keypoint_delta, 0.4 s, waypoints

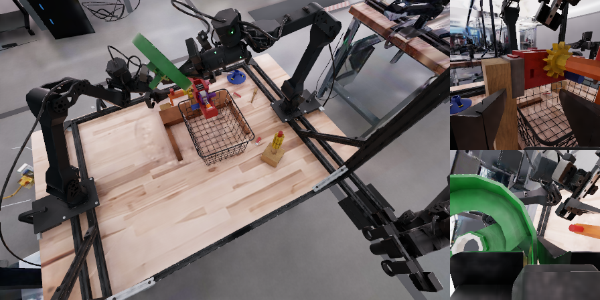R -130 436 514, -94 33 -12, 25 87 43, 4. L -189 579 606, 100 -3 -7, -7 0 -100, 57. Camera 774, 1 87 50, 100 -1 0

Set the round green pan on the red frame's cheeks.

R479476532522558511522538521 L500499500500501495501501504
